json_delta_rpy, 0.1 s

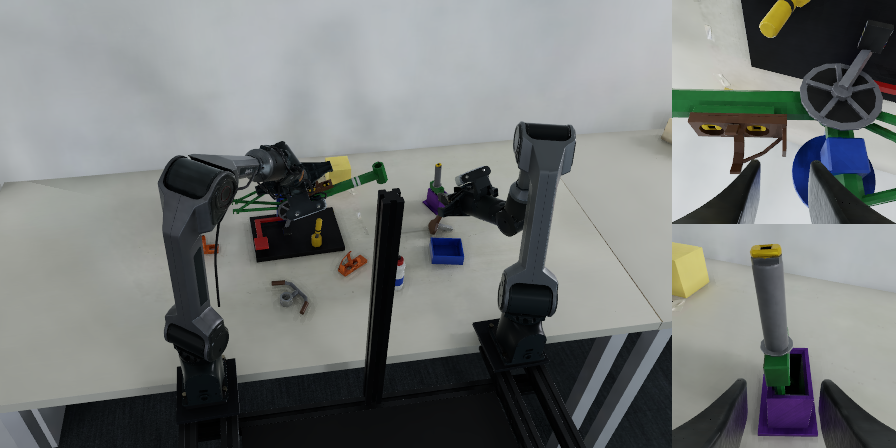R 420 -295 72, 87 32 -36, 34 -94 0, 39. L 375 77 176, 65 -20 -73, -3 96 -28, 26. Camera -688 184 1000, 74 -13 -66, -16 -99 2

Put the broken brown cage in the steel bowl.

{"left": {"position": {"x": 4.9, "y": -0.8, "z": -4.3}, "rotation": {"roll": 0.0, "pitch": 0.0, "yaw": 0.2}}}
